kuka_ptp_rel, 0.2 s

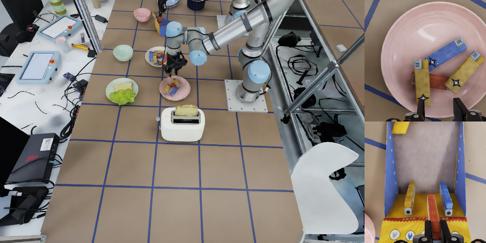R joints 87 -77 111 -138 -84 -202, 594 -243 144, 24 9 -97, -35 94 0, 12. L joints -83 -97 -121 -52 91 247, 478 299 102, 0 2 -100, 87 49 1, 38. Camera 456 1138 999, -4 -49 -87, -100 -1 5

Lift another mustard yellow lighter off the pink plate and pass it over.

R: PTP_REL {A1 -0.08, A2 0.95, A3 0.73, A4 -1.67, A5 0.02, A6 -0.08}
R: GRIP(0.4)
L: PTP_REL {A1 -0.40, A2 -0.67, A3 -1.20, A4 1.83, A5 0.45, A6 -0.75}
L: GRIP(38.1)
